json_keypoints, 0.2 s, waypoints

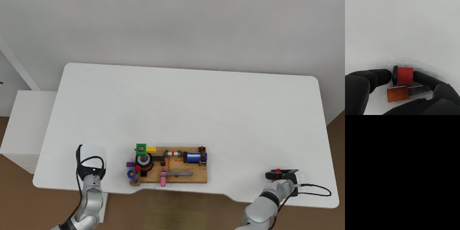R 334 -442 24, 46 25 -85, 26 -96 -14, 30, tips -11 89 192, -12 135 195, -17 98 120, -37 101 116, -58 103 121. L 336 249 169, 34 37 -86, 94 -18 30, 32, tips -6 80 199, -5 127 203, 5 92 124, 26 97 121, 46 101 126. Camera -3 -30 1193, 45 0 -89, 0 -100 0
{"right": {"points": [278.0, -471.6, 126.6, 327.1, -418.2, 27.9, 340.1, -465.5, 21.1], "thumb": [-11.0, 88.6, 191.6], "index": [-11.6, 134.7, 194.7], "middle": [-16.9, 97.9, 120.2], "ring": [-37.5, 100.9, 116.2], "little": [-57.9, 102.8, 120.6]}, "left": {"points": [294.7, 204.9, 272.2, 360.3, 244.8, 176.3, 311.3, 254.0, 160.8], "thumb": [-5.7, 80.1, 198.6], "index": [-4.7, 127.3, 203.0], "middle": [5.2, 91.9, 124.5], "ring": [25.5, 97.3, 121.3], "little": [45.6, 100.6, 125.9]}}

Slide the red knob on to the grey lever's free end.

{"right": {"points": [279.7, -471.0, 136.6, 332.6, -431.5, 35.9, 337.9, -450.6, 33.2], "index": [-11.5, 134.3, 194.6]}, "left": {"points": [294.9, 204.8, 272.2, 363.7, 244.2, 177.4, 308.2, 254.5, 159.8], "thumb": [-5.7, 80.3, 198.6], "index": [-4.7, 127.2, 202.9]}}
